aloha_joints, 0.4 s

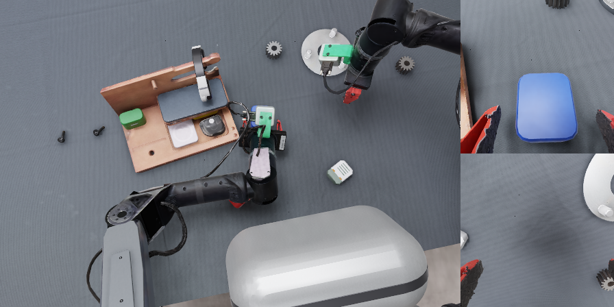R joints 37 140 -85 -4 -87 -6, 489 -266 153, 0 0 -100, 88 -47 -1, 98. L joints -2 174 -79 93 81 -80, 471 -63 37, 76 -24 -60, -30 -96 0, 72. Camera 165 84 1024, 24 -5 -97, -21 -98 0
[-0.036, 3.032, -1.376, 1.617, 1.417, -1.394, 0.73, 0.647, 2.445, -1.485, -0.067, -1.522, -0.099, 0.99]

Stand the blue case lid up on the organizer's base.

[-0.022, 3.043, -1.443, 1.630, 1.361, -1.397, 0.72, 0.647, 2.445, -1.485, -0.067, -1.522, -0.099, 1.00]
